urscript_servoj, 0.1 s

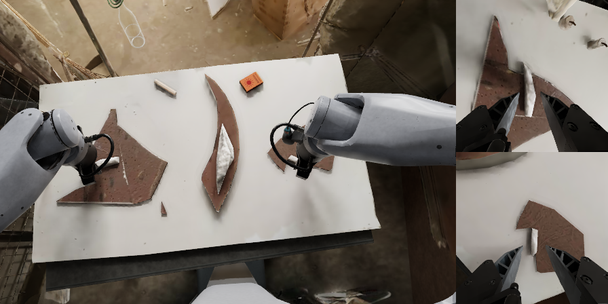R joints -2 -43 -43 -103 71 47 6, 322 -195 40, -2 2 -100, 90 -43 -2, 41. L joints 65 -31 -41 -91 -166 -39 67, 347 321 24, -1 -1 -100, 96 29 -1, 39. Camera 149 3 847, 24 -2 -97, -6 -100 0
servoj([-0.0270, -0.7461, -0.7468, -1.7898, 1.2471, 0.8180, 0.0996]) # right
rq_move(120) # right
servoj([1.1426, -0.5374, -0.7113, -1.5901, -2.8971, -0.6777, 1.1711]) # left
rq_move(128) # left

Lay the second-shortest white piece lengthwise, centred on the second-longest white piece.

servoj([1.1978, -0.5706, -0.7871, -1.5803, -2.8334, -0.6637, 1.2030]) # left
rq_move(255) # left
